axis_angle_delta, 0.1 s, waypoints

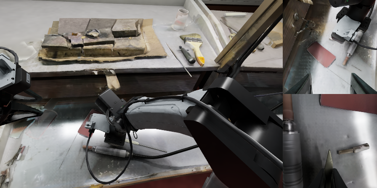R 272 9 49, 13 27 -95, 94 -33 3, 10. L 302 186 263, 13 -69 -71, -98 -20 1, 45. Camera 57 -2 622, 55 -20 -81, -20 -97 10

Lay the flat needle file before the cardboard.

right position: 0.8 0.5 1.6; rotation: 0.65 -0.65 0.39 2.7; gripper: 0.0
left position: 0.1 -0.1 0.0; rotation: -0.20 -0.25 0.95 0.4; gripper: 4.6
